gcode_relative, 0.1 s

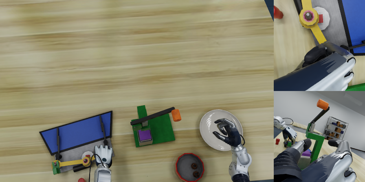R 289 -237 221, 17 95 27, 91 -26 32, 28, tips 12 74 136, 13 115 135, -1 78 86, -15 79 84, -29 84 78. L 236 190 66, 7 17 -98, 100 -5 6, 21, tips -5 82 131, -8 117 132, 4 82 83, 18 84 81, 32 88 73. Camera 71 45 1030, 43 0 -90, -5 -100 -2

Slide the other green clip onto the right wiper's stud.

T1 G91 G1 X0.0 Y0.0 Z0.0 A0.0 B0.0 C0.0 S29.6
T2 G91 G1 X0.4 Y0.0 Z0.2 A0.0 B0.0 C0.0 S0.0
